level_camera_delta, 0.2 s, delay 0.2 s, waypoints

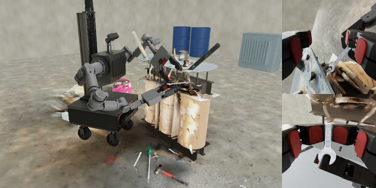R 284 505 1591, 90 -36 26, -27 1 96, 2. L 251 417 1560, 39 42 -82, -51 84 19, 106. Camera 1199, 0 34 94, 100 0 0

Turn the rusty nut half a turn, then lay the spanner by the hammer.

R499500506500508499498 L496499508504501500500
